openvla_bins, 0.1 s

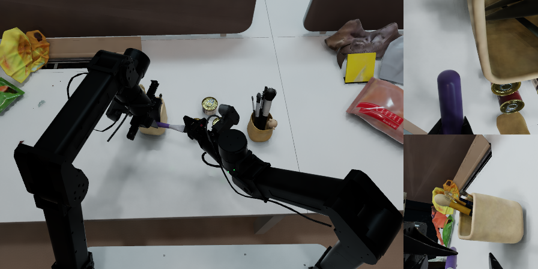R -32 -31 789, -63 -57 53, 38 38 84, 45. L -125 -30 806, 30 46 84, 32 -87 36, 14. Camera 849, 0 -45 -89

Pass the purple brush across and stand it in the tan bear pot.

127 126 129 128 129 128 134 131 127 128 125 124 117 0
